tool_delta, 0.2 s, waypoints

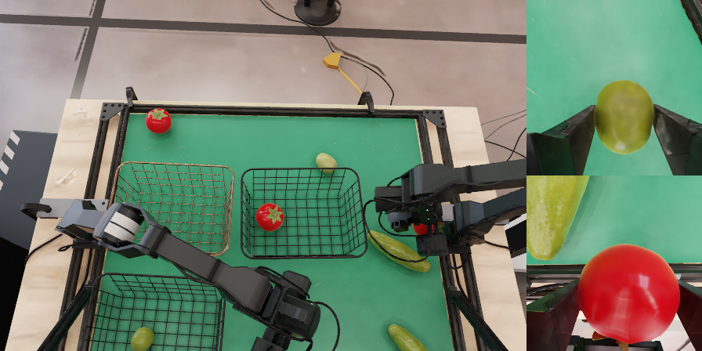R 418 940 295, 38 93 -4, 4 2 100, 68. L 81 946 68, 37 91 -17, -40 -1 -92, 44. Camera 1019, 2 91 41, 100 -2 0

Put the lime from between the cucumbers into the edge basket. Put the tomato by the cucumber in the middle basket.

R544505395496522528478 L498534379495508513481
